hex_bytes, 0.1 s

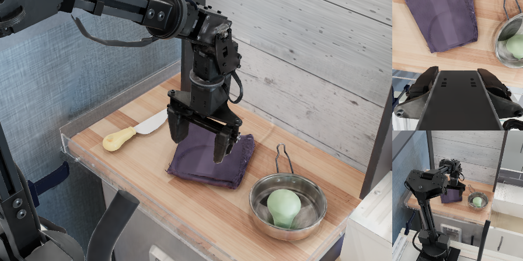R 5 468 521, -6 100 -2, 83 4 -55, 52. Camera 567, 0 66 76, 100 0 0

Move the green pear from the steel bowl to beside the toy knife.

81186D80D8078067B8000
